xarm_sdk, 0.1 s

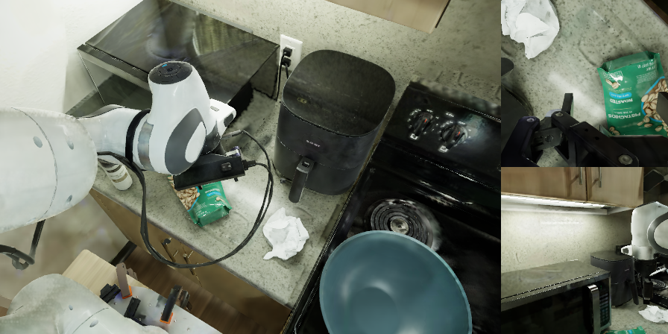R 394 23 192, 6 -13 -99, -61 78 -14, 82. Camera 62 -237 900, 48 25 -84, 46 -89 0
arm.set_servo_cartesian([393.5, 23.3, 192.2, -172.0, -1.7, -142.1])
arm.set_gripper_position(800)

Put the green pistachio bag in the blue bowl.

arm.set_servo_cartesian([404.6, 55.2, 158.2, -175.0, -1.1, -136.8])
arm.set_gripper_position(847)
